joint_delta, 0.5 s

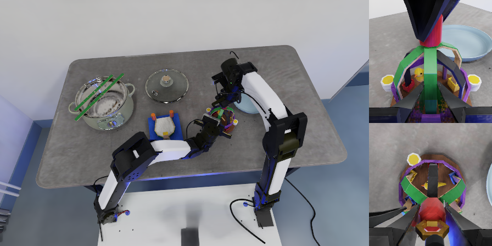R joints 15 107 101 -71 -3 -14, 388 -195 150, 16 10 -98, 48 -88 -1, 26. L joints -63 124 75 28 -29 -9, 345 -168 101, 80 -49 -34, -53 -85 0, 13. Camera -118 -3 891, 50 -2 -87, -7 -100 -2

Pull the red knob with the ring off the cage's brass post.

R499506577435512500474 L501510493462506498487
